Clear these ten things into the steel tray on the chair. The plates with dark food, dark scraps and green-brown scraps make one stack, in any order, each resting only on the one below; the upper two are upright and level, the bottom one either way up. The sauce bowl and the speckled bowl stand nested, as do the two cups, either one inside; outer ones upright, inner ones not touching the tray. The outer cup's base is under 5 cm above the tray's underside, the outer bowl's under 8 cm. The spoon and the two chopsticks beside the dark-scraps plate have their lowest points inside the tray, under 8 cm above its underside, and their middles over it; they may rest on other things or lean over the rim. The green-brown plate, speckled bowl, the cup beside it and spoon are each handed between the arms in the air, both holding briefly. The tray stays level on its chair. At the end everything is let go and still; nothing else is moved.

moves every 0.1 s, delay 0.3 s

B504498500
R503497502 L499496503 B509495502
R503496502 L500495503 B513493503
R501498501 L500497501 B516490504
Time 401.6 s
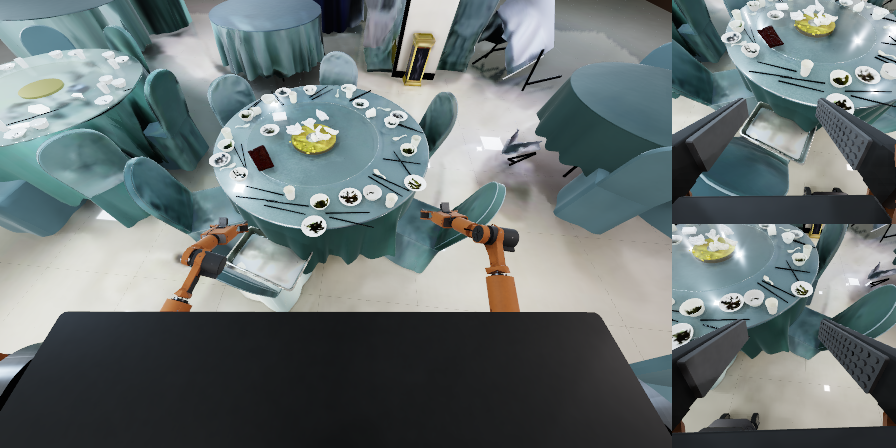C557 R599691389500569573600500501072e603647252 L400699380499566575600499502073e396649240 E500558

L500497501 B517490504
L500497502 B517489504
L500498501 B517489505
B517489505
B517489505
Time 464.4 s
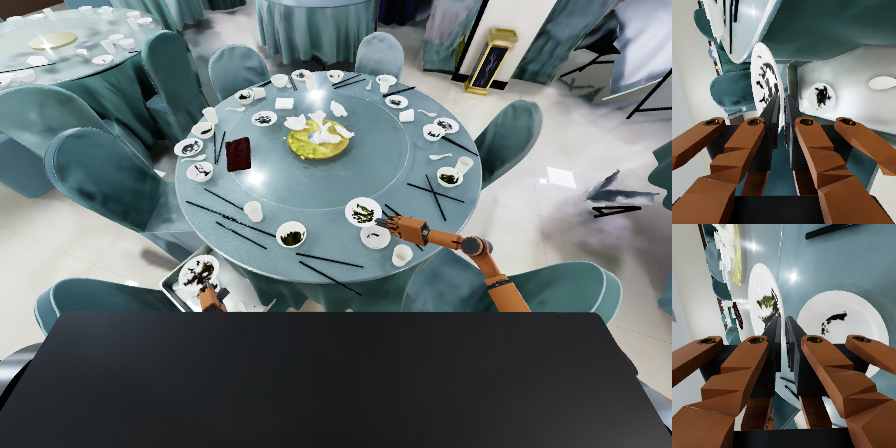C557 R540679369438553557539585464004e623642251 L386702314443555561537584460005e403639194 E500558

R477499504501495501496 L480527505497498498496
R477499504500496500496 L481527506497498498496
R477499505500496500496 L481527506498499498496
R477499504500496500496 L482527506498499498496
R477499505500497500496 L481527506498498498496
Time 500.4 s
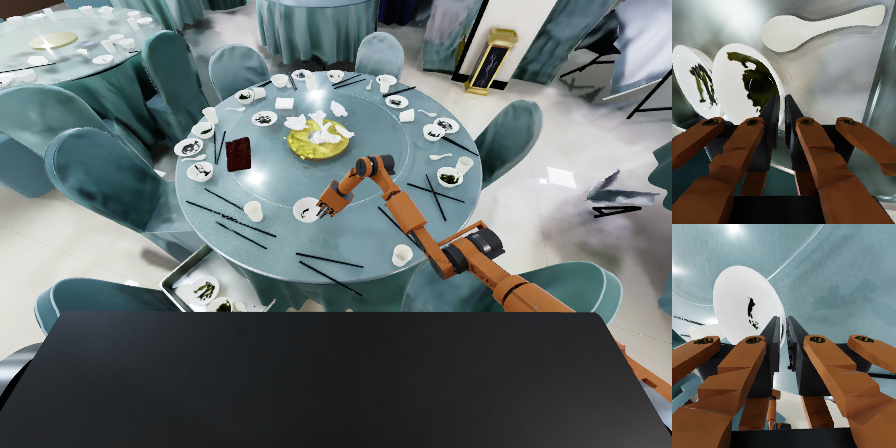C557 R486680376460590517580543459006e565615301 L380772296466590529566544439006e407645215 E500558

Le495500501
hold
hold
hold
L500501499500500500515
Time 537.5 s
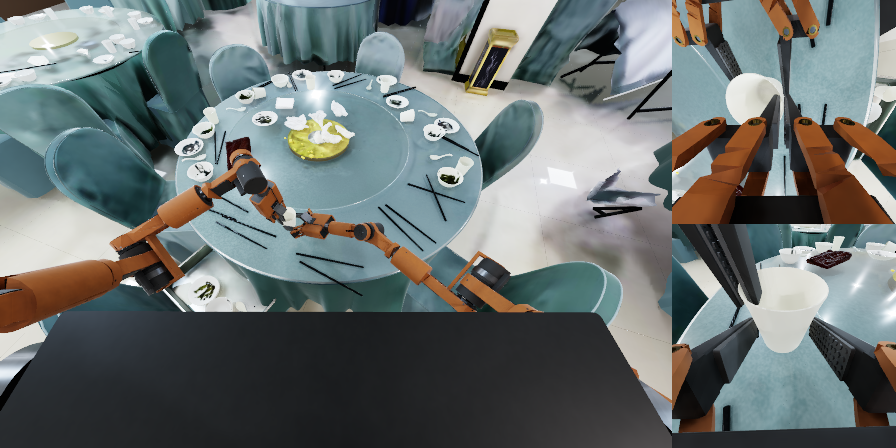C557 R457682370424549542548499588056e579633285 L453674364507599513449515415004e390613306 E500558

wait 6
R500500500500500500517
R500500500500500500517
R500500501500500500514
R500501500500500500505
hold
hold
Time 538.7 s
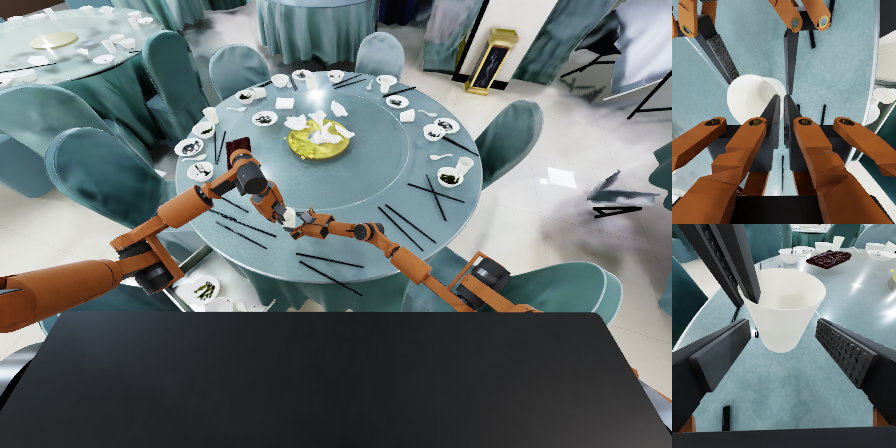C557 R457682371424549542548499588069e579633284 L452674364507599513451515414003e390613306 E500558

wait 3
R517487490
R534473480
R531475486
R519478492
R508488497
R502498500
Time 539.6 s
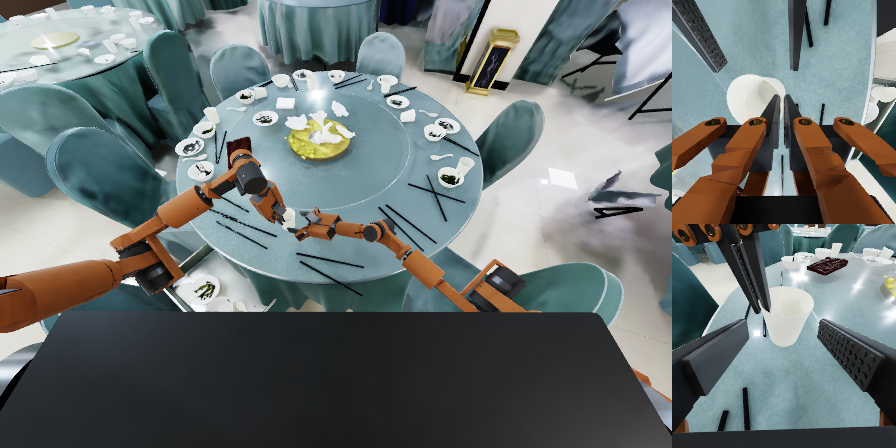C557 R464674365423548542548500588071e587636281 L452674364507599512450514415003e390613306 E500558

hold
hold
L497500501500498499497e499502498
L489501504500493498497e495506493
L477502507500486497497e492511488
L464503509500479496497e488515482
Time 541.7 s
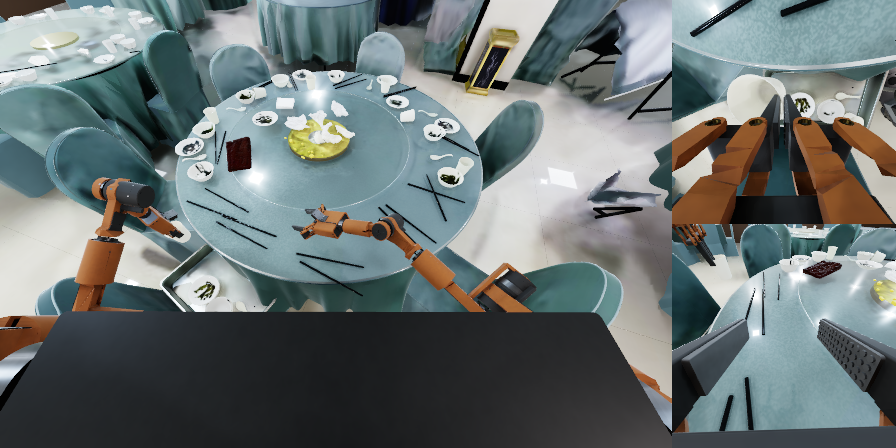C557 R468669364424548543548499588071e591637280 L360680352487597520577523440003e371633266 E500558

hold
L503507497e503504495
L511527488500501499497e512513481
L521553474499502498497e525523463
L529572456498501498497e536528445
L534582439498501499497e544526430
L537584422497502499497e549520419
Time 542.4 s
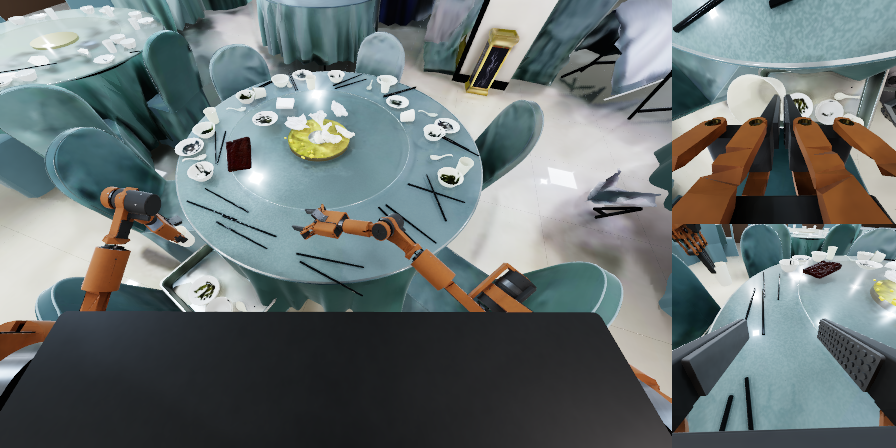C557 R468669365424548543548499588071e591637280 L363688349488597520576522439003e376636259 E500558

L536578410496501500497e552509415
L533566403495500501497e552498417
L529552404495501501497e548489424
L523538414496501501497e542483436
L517525432497500501497e532483452
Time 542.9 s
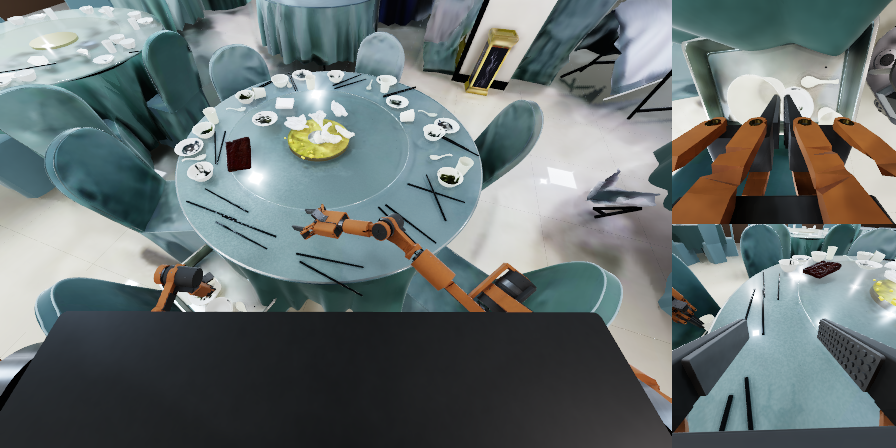C557 R468669364424548543548499588071e591637280 L382729311489598516575519436003e399645222 E500558

L510513459498500501497e518488473
L504504485e507496491
L501501498
hold
hold
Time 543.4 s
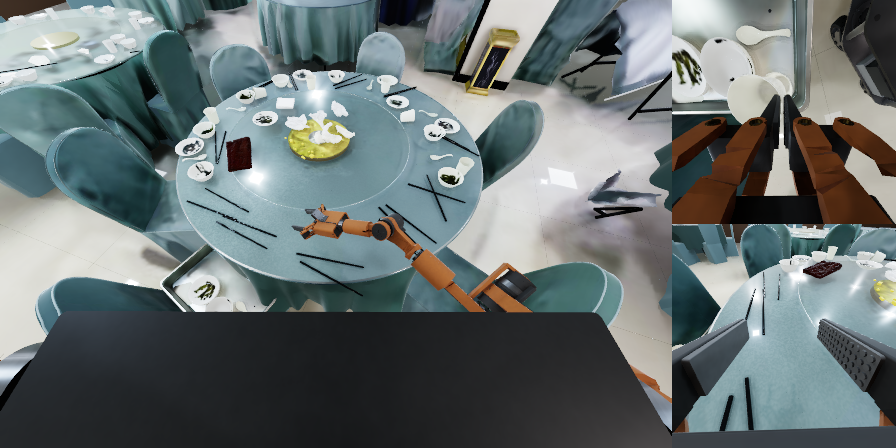C557 R468669364424548543548499588071e592637280 L391744276488599511574516434003e417639195 E500558

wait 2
R512500503499501500500e507502497
R544502509497505502500e525507486
R584503515496509504500e546511470
R618502516496512503500e562510457
R639496510497513502500e570504449
R642489501500512499500e571496446
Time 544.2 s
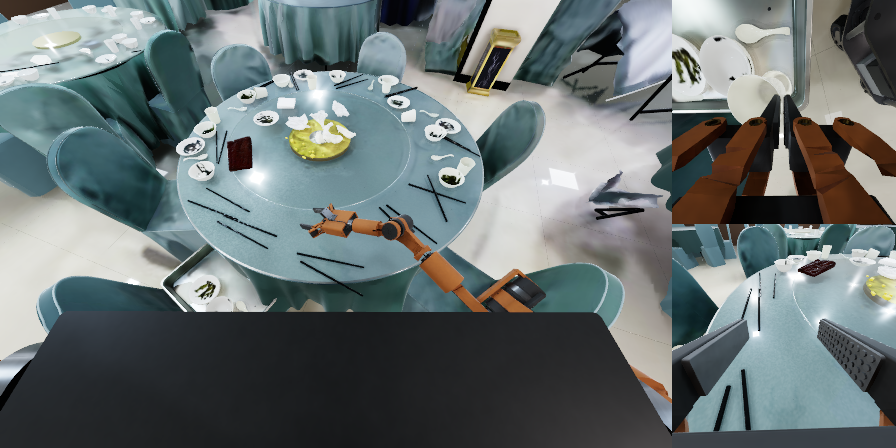C557 R480669367424548545552503585071e599638275 L391744276488599511574516434003e417639195 E500558

R628483493502510496500e564488449
R600481488503506495500e550485459
R559486490503503496500e531489475
R522495496e512495490
R503500499
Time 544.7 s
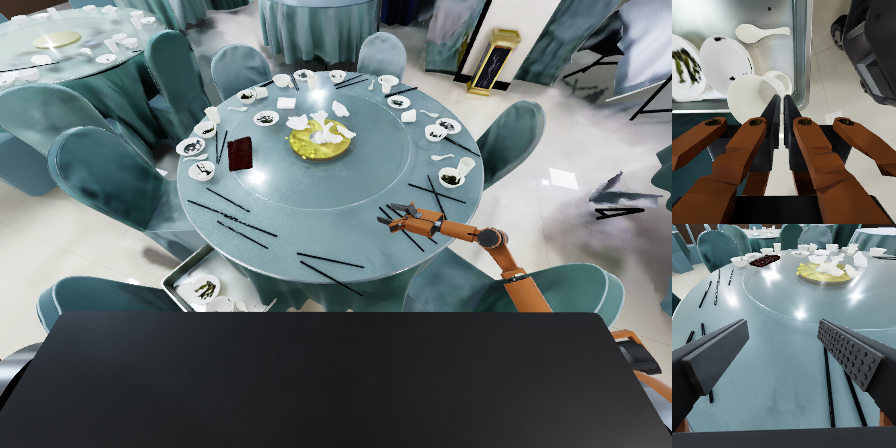C557 R549663369435548559568502573071e632638252 L391744277488599511573516434003e417639195 E500558

hold
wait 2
L500514499499500500497
L500528498
L500531499e485504507
L500531500e482505508
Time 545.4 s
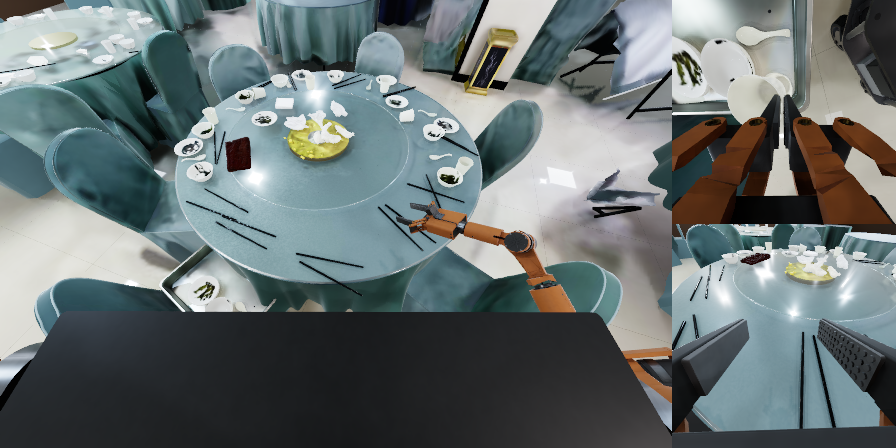C557 R560660368438549561570499572071e639635246 L391745277488599511573517434003e417639196 E500558

L499523500
L499515501
L499507500
hold
L500500500500501500517
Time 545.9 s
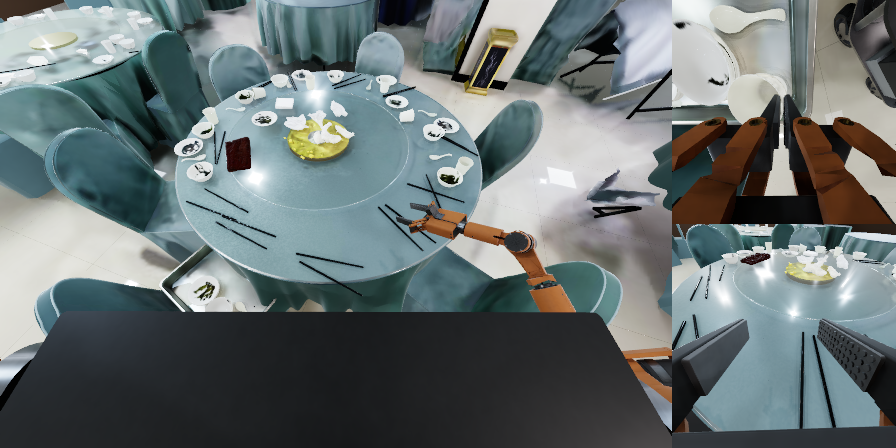C557 R560660368438549561570499572071e639635246 L391760276488599510574516434003e412641199 E500558

L500500500500501500517
L500500500500500500514
hold
hold
hold
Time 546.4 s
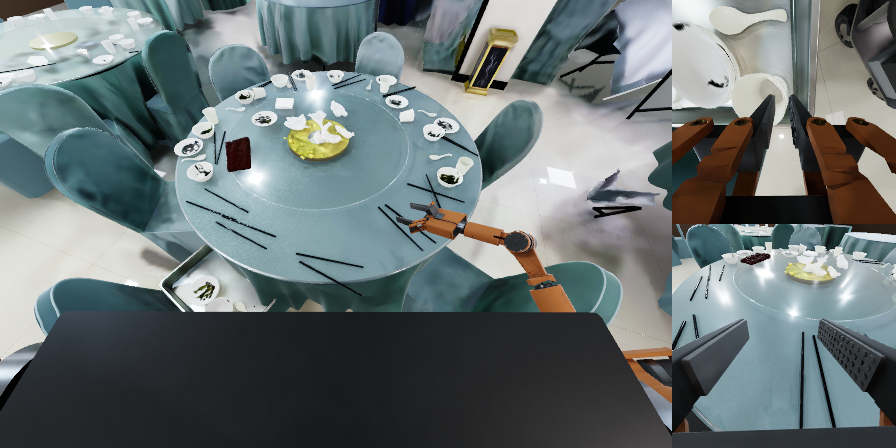C557 R560660368438549561570499572071e639635246 L391760276488599511573516434017e412641200 E500558

hold
L501486499
L503471497
L502458499e493494484
L500450502e489495486
L492453515500501501506
L487458527501502502506
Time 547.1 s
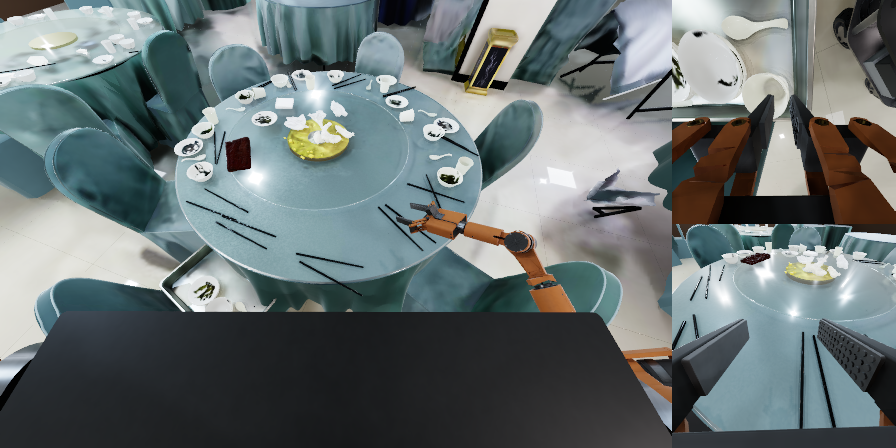C557 R560660368438549561570499572071e639635246 L392749277488599511573516434018e411640198 E500558

L483462536502502502500
L482466539502502502500
L481466541503502502500
L481466540503502502500
L481466540502502502500
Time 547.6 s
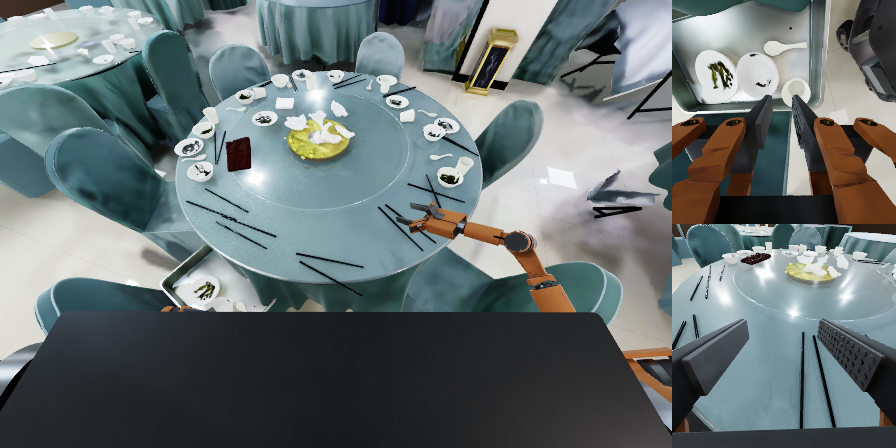C557 R560660368438549561570499572071e639635246 L386728288485598512571519432023e405641202 E500558

L481466541502502501500
L481466541502502501500
L481465541502502502500
L481465541502502502500e491500544
L482466541502503502500e492498544
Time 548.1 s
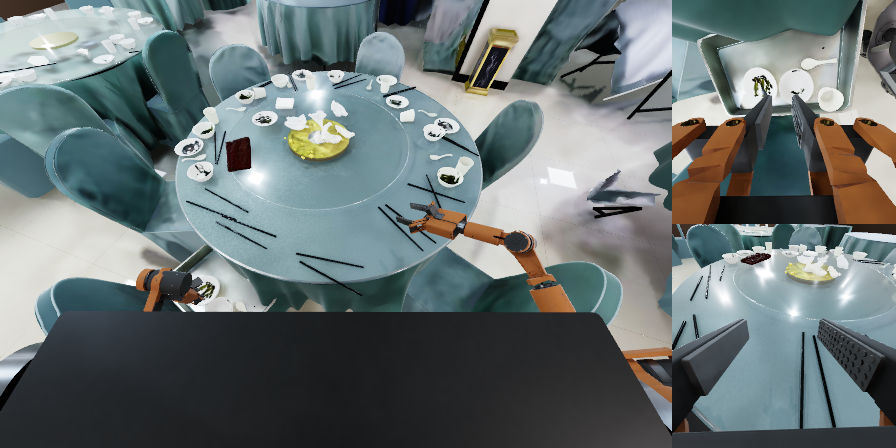C557 R560660368438549561570499572071e639635246 L375710310483597517567524430023e396645221 E500558

L482465541503502502500
L481465540503502502500
L488477526
L494489513
L498497504
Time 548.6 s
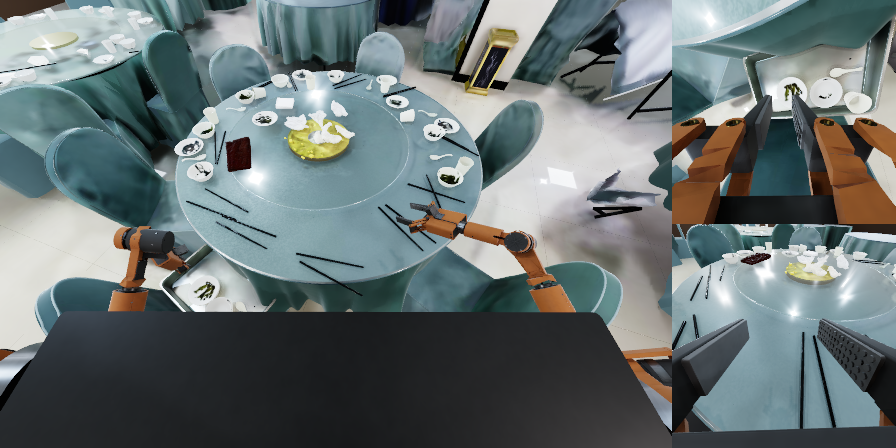C557 R560661368438549561570499572071e639635246 L365691332480596522563529428023e389644243 E500558

Le505501502
Le506501501
hold
hold
hold
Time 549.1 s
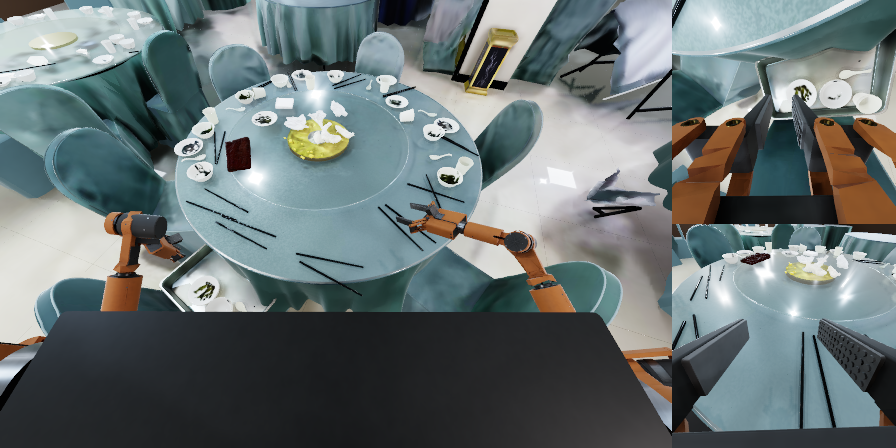C557 R560661368438549561570499572071e639635246 L362686337480595523562531428023e387643250 E500558

L508501504500502499500e502500502
L529505515500506496500e504500509
L557509528500511492500e508498518
L583509536500515490500e511497527
L604507537499519488500e514495534
L620503532498522487500e517492539
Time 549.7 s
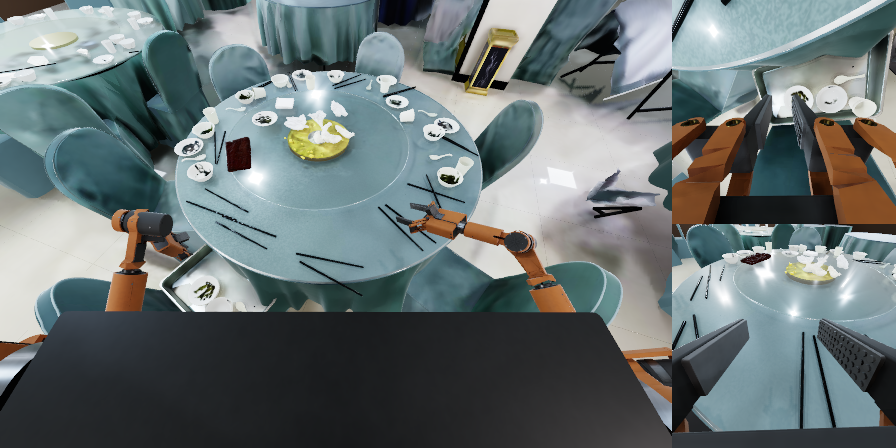C557 R560661368438549561570499572071e639635246 L371688341485596523559528424023e389642254 E500558

L629497523498524487500e520489542
L630494510497525489500e522486543
L623491496496525492500e523482544
L611490484495524494500e523480542
L595492476495522496500e523478539
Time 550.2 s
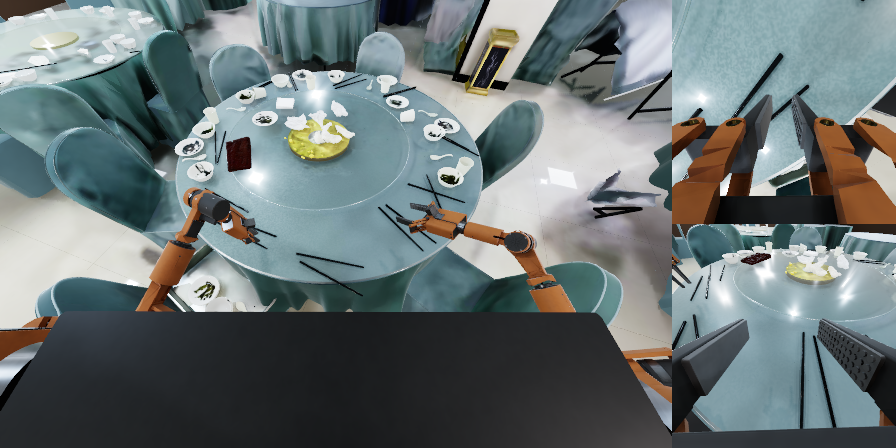C557 R560661368438549561570499572071e639635246 L433690357517597519529514405023e397638273 E500558

L577494471495519499500e522478534
L558497471496516502500e520479529
L541499476497513502500e516482523
L527500482498509502500e512486516
L514500490499504501500e507492509
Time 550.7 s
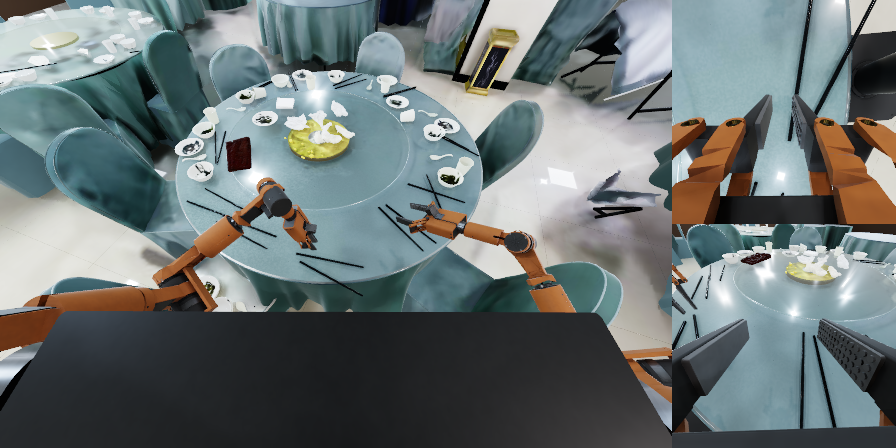C557 R560661368438549561570499572071e639635246 L485687345528596500490503401023e408628293 E500558

L505500497e502497503
hold
hold
hold
hold
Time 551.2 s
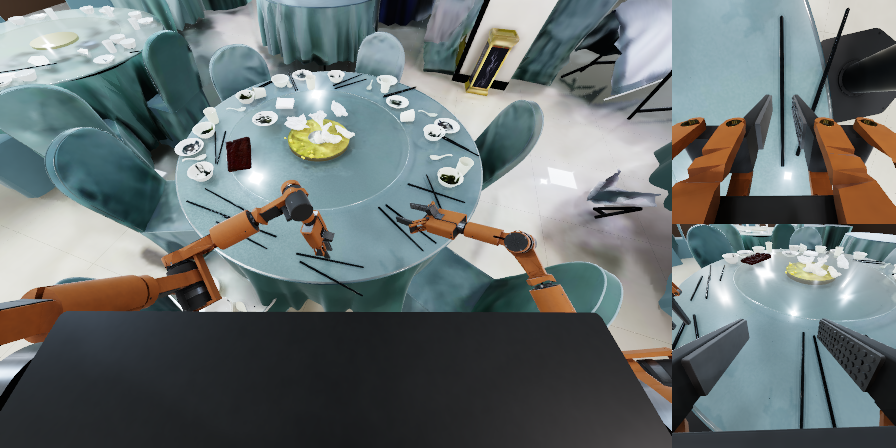C557 R560661368438549561570499572071e639635246 L496687339526596494479500402023e413623299 E500558

L499514500
L499529501
L499527500e509512486
L499521500e511511486
L501517499
L500514500
L500507500
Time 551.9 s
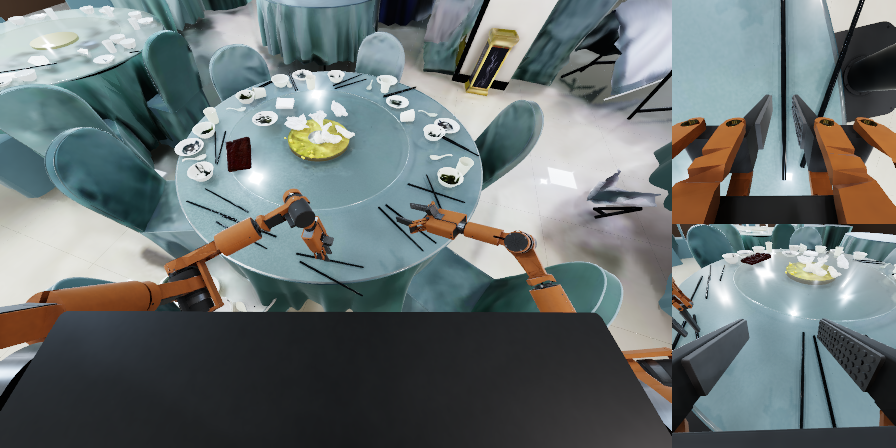C557 R560661368438549561570499572071e639635246 L495697339526597495478500402023e414626296 E500558

hold
L500500500500500501477
L500500500500500501477
L500500500500500500488
hold
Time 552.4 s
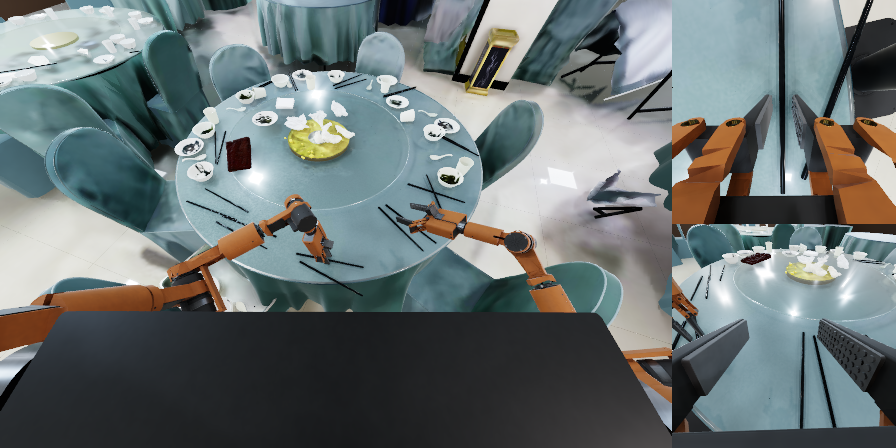C557 R560661368438549561570499572071e639635246 L495701339525597494479500402017e415627294 E500558

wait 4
L500494500
L500488501
L500481500e504501499
L500475500e505500499
L501486500
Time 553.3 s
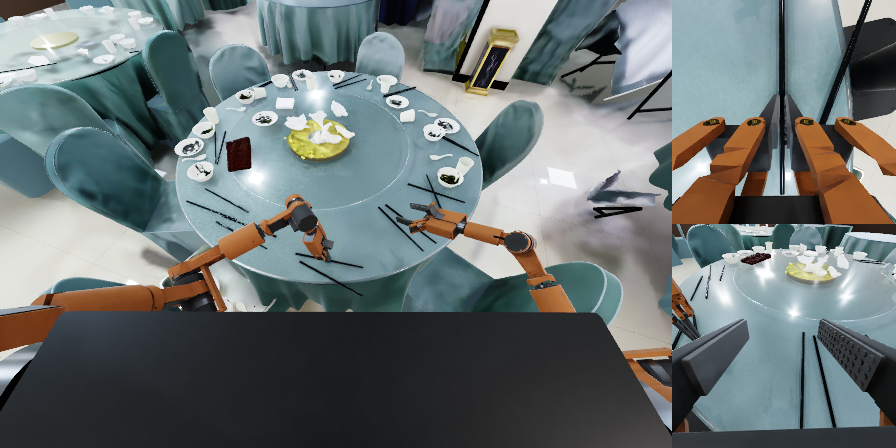C557 R560661368438549561570499572071e639635246 L495700339525597494479499402005e416627294 E500558

L501497500
hold
hold
hold
L487498507500495499496
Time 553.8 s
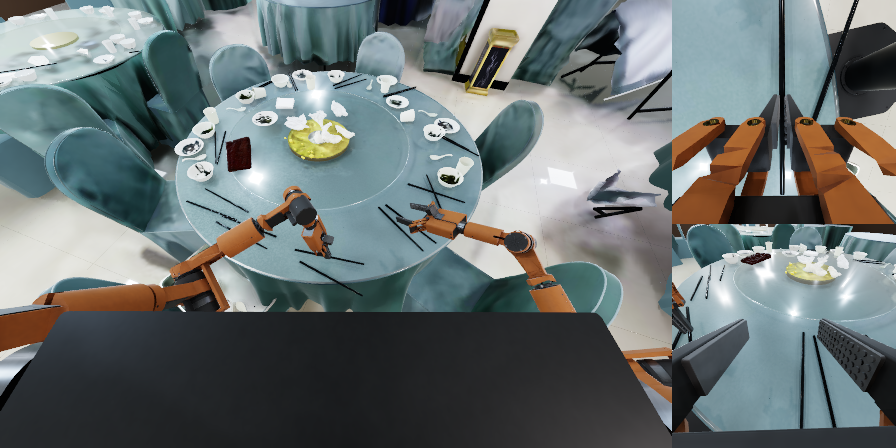C557 R560661368438549561570499572071e639635246 L495693339525597494479499402005e416627294 E500558

L473495513500489499496
L469495514499488499496
L470495514499489499496
L469495515500488499496
L469495515500488499496
L469495514499488499496
L470495514499488498496
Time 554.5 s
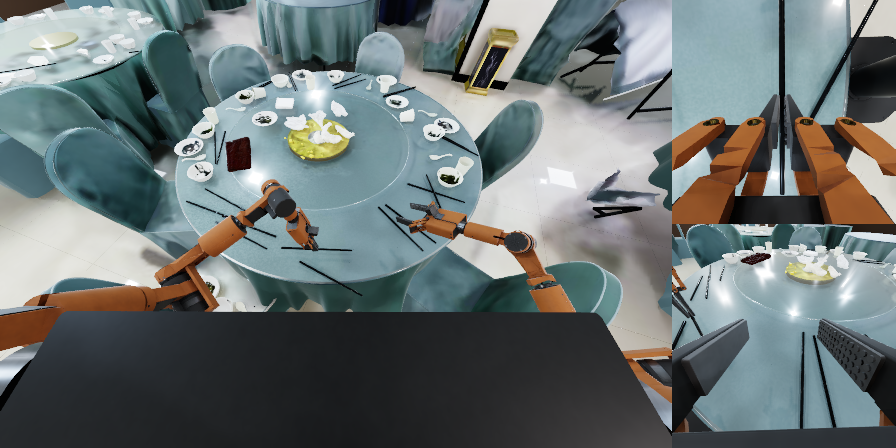C557 R560661368438549561570499572071e639635246 L482690346528596499498499400005e408628292 E500558

L470495514499488498496
L469495513499488499496
L468495512500488499496
L470495510500488499496
L470495509499487499496
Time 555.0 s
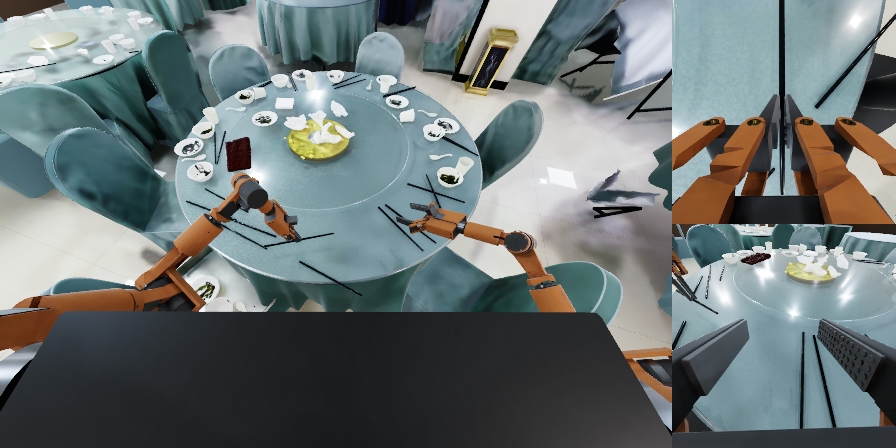C557 R560661368438549561570499572071e639635246 L465687354530595504522497402005e398629290 E500558

L469495509499487498496
L467496508499487498496
L467496506499486499496
L467496504500485499496
L467496504500485498496
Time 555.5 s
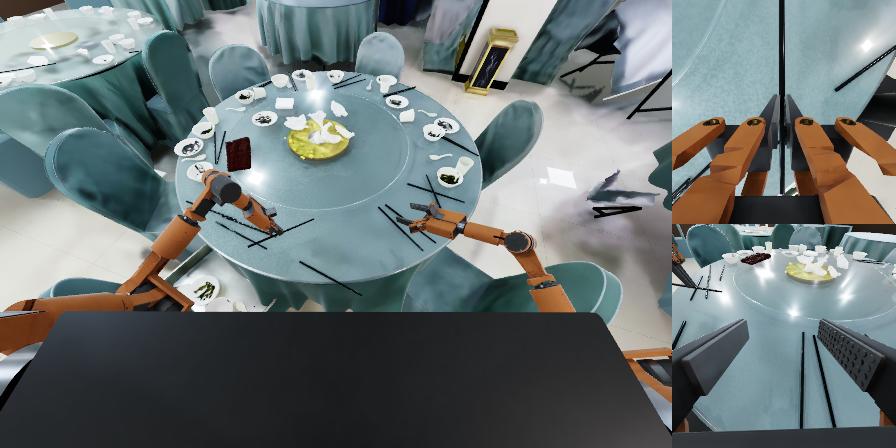C557 R560661368438549561570499572071e639635246 L448684359531595511545495411005e390630285 E500558

L466497501499486498496
L466497499499486499496
L466497497499487499496
L466497495499487499496
L469498494499488499496
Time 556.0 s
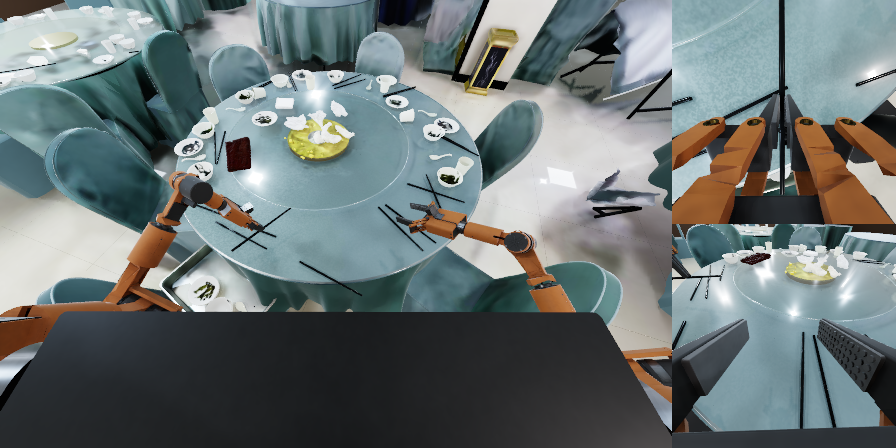C557 R560661368438549561570499572071e639635246 L430682361530594518568492427005e383632278 E500558

L470499492500488498496
L468499489500487498496
L470499488499488499496
L472499487499488499496
L471500484499487499496
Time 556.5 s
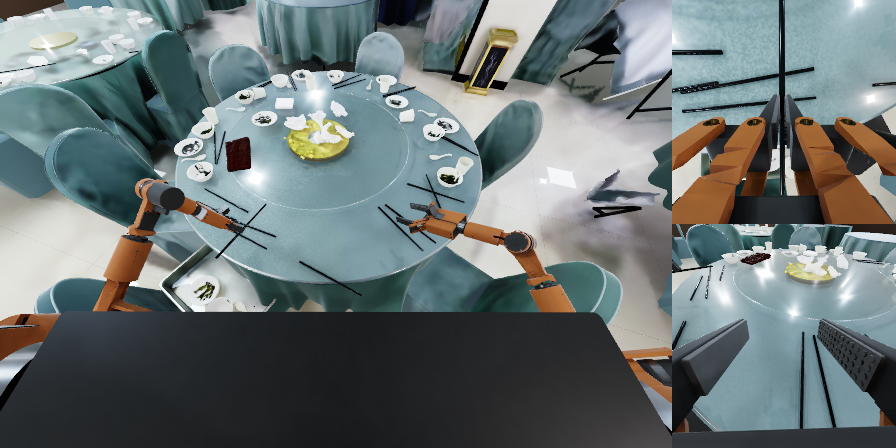C557 R560661368438549561570499572071e639635246 L412680358527593524584490446005e378635269 E500558

L472501483499488499496
L473501482499488498496
L473502480499487498496
L475503481499488499496
L476505482499487499496
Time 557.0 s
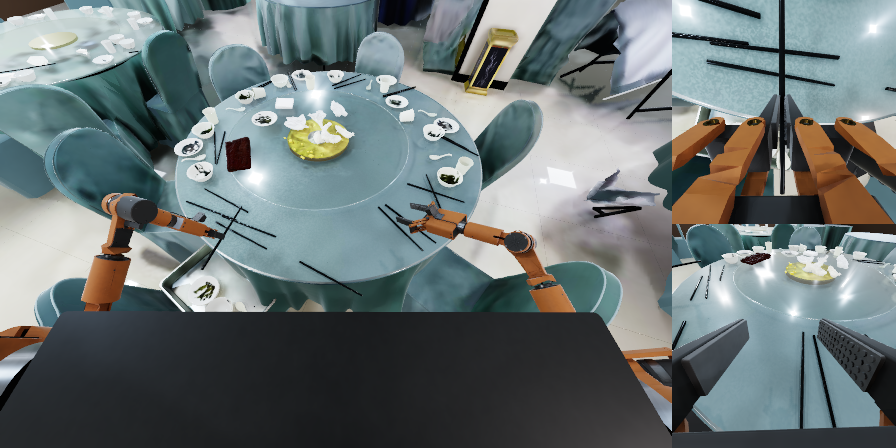C557 R560661368438549561570499572071e639635246 L397680350523593529594487468005e375637258 E500558

L474507481499485499496
L475512480499484498496
L476515481499482498496e522510476
L479520482499482498496e527510479
L482524484499483498496
